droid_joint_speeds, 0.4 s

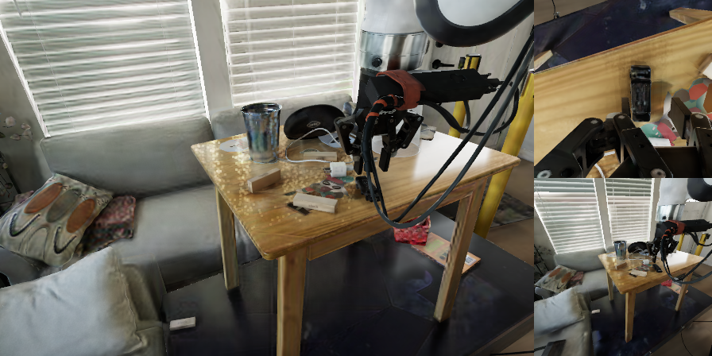R joints -6 -22 29 -140 6 124 50, 417 172 65, 9 -5 -100, 52 86 0, 42. Camera 147 599 310, 71 -52 -48, -62 -78 -7

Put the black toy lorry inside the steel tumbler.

[0.01, 0.09, -0.02, -0.07, -0.04, 0.15, -0.14, 0.51]
